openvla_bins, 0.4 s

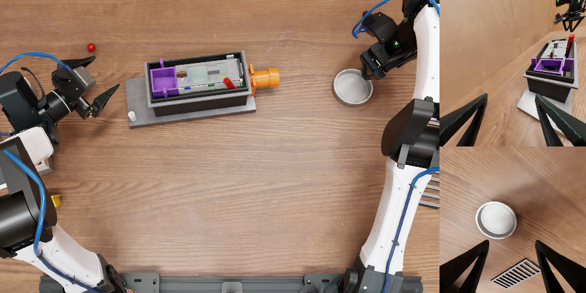R 367 -180 914, -4 31 95, 85 -48 19, 73. L -251 -155 854, 67 -61 42, 65 76 6, 74. Camera 895, 1 -31 -95

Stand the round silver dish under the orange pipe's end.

127 128 128 129 129 128 200 128 128 128 128 128 128 202
